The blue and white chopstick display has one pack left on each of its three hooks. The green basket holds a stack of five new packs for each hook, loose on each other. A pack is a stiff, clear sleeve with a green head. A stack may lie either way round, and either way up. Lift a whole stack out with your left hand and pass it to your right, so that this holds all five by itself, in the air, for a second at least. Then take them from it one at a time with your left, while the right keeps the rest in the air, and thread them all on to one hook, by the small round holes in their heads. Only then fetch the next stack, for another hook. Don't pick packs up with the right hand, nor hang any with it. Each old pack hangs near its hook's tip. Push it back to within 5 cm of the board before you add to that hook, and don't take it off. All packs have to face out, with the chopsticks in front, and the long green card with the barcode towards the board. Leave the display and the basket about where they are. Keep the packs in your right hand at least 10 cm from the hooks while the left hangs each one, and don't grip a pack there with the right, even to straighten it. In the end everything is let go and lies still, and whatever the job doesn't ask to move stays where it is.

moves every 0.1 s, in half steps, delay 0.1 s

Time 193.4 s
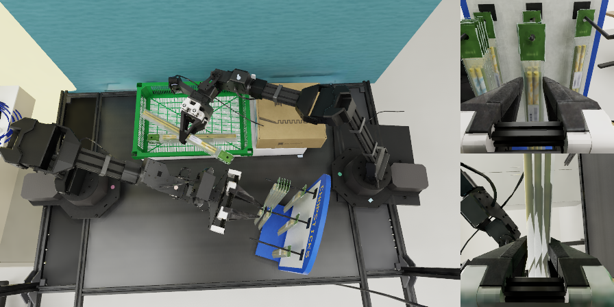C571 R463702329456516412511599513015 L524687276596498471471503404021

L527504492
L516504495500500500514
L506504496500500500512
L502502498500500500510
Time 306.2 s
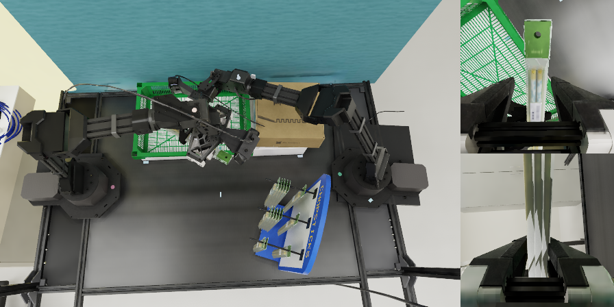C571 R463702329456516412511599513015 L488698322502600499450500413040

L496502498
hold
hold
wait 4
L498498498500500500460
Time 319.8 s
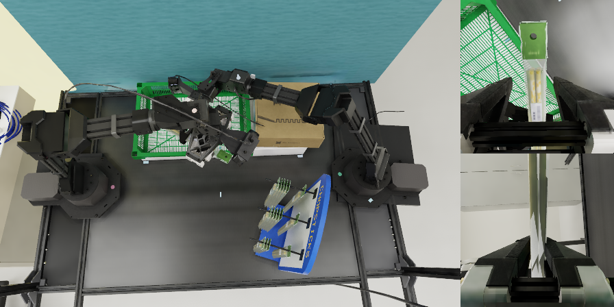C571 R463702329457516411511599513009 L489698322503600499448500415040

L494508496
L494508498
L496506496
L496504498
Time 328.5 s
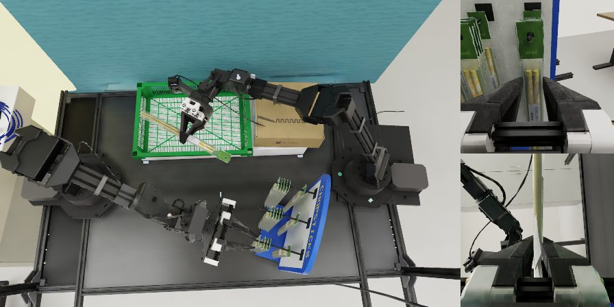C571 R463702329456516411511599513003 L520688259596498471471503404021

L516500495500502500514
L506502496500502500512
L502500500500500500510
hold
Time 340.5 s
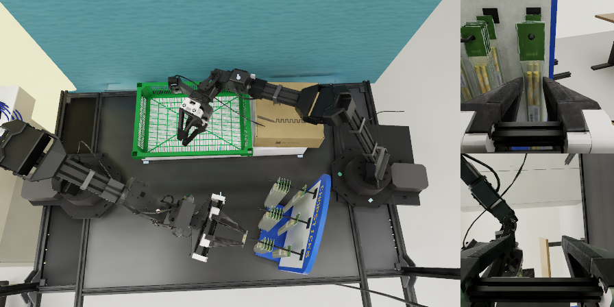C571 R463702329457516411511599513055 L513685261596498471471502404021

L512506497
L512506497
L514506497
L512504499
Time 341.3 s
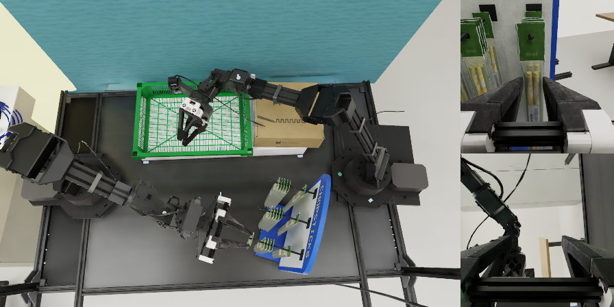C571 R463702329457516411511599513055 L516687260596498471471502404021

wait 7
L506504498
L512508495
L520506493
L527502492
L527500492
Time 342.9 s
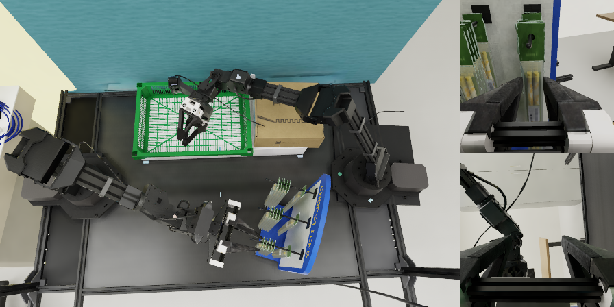C571 R463702329457516411511599513055 L523688258596498471471502404031

hold
hold
hold
L486498505500500500517
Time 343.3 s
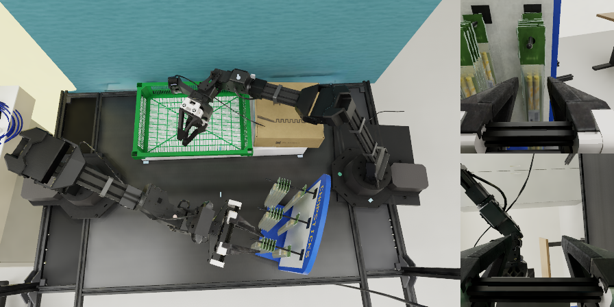C571 R463702329457516411511599513055 L523688258596498471471503404031

L471498508500500500517
L445500517500500500510
L429496522
L431492518
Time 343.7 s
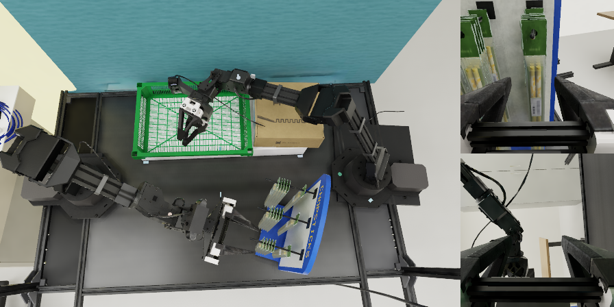C571 R463702329457516411511599513055 L517688261596498471471503404048

L439496512
L447500507
L454504505
L460504502
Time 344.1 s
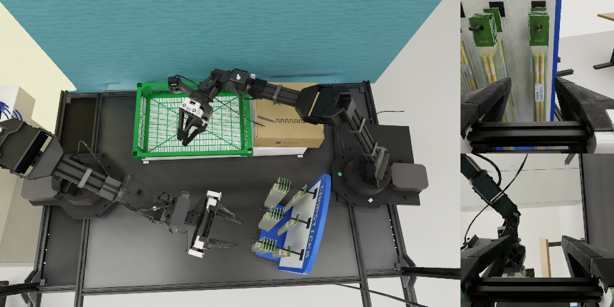C571 R463702329457516411511599513055 L509687264596497472472503404048

L466504500
L470504500
L472504498
L472504498
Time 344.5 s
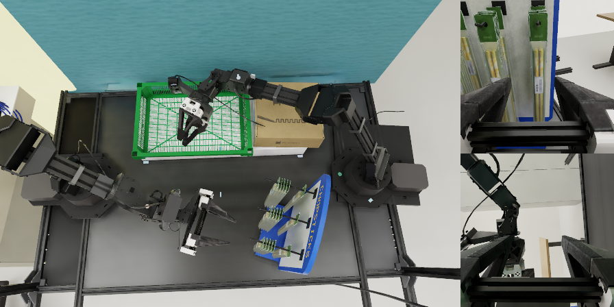C571 R463702329457516411511599513055 L505687265596497472472503404048

L474508498
L476506499
L482508497
L486508495
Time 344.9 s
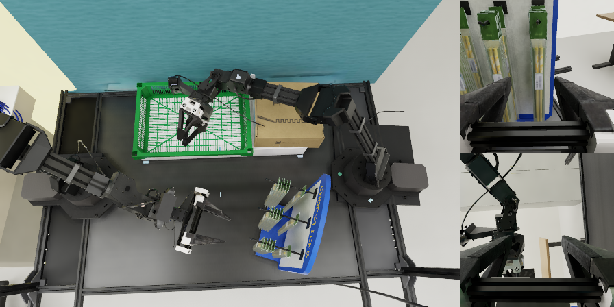C571 R463702329457516411511599513055 L503687266596497472472503404048

L488506495
L490508493
L490508493
L492504494
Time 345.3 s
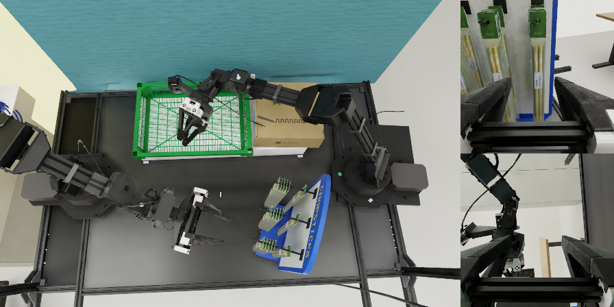C571 R463702329457516411511599513055 L502687265596498471471503404048

L496502498
hold
hold
hold
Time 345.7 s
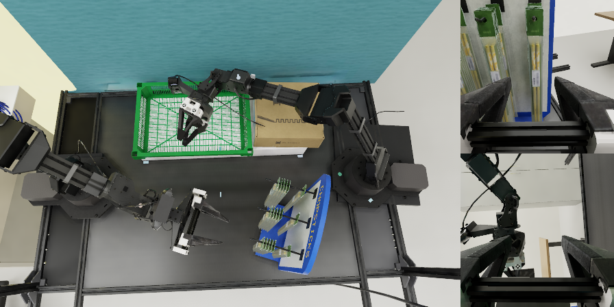C571 R463702329457516411511599513055 L501688265596498471471503404048

hold
hold
hold
hold
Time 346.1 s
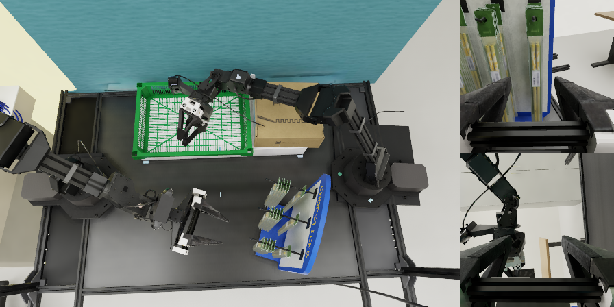C571 R463702329457516411511599513055 L501688265596498471471503404048

hold
hold
hold
hold
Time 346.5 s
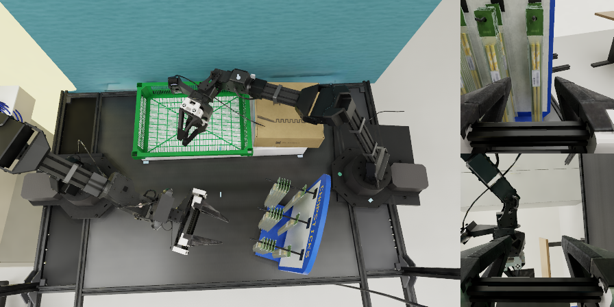C571 R463702329457516411511599513055 L501688265596498471471503404048

hold
hold
hold
hold
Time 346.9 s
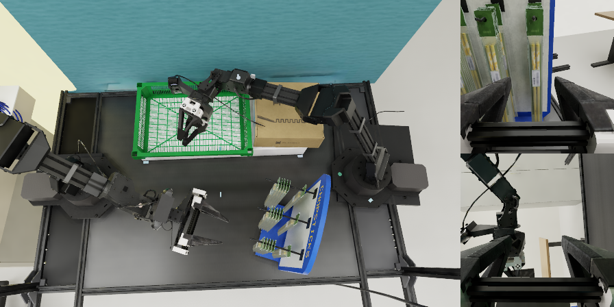C571 R463702329457516411511599513055 L501688265596498471471503404048

done
